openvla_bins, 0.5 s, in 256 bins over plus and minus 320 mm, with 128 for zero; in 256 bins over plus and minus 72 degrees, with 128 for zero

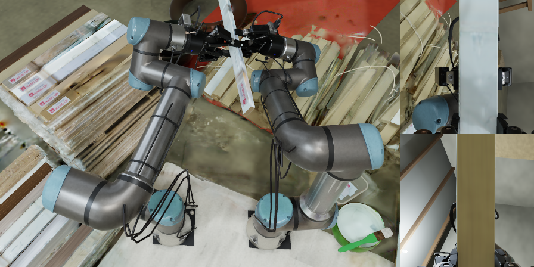R 107 -301 1182, -90 -8 -42, -41 47 79, 42. L 101 -258 1154, 90 7 42, 40 -47 -79, 42. Camera 1418, -2 -54 -84

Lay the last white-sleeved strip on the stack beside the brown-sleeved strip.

128 128 128 128 128 128 200 128 128 128 128 128 128 7
